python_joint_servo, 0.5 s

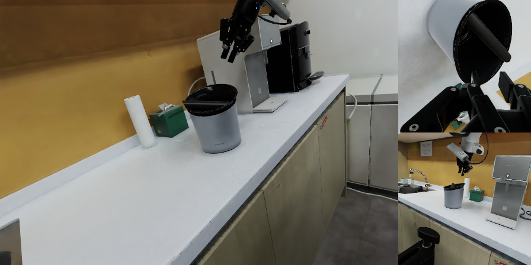R joints 0 1 -19 -117 43 124 -33, 608 -81 275, 36 47 -81, 7 85 52, 31. Camera 195 456 291, 73 -60 -34, -68 -69 -25
arm.servo_j([0.007, 0.023, -0.335, -2.047, 0.746, 2.157, -0.582])
arm.gripper.move(0.031)

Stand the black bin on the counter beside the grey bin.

arm.servo_j([0.000, 0.094, -0.338, -2.049, 0.792, 2.195, -0.640])
arm.gripper.move(0.036)
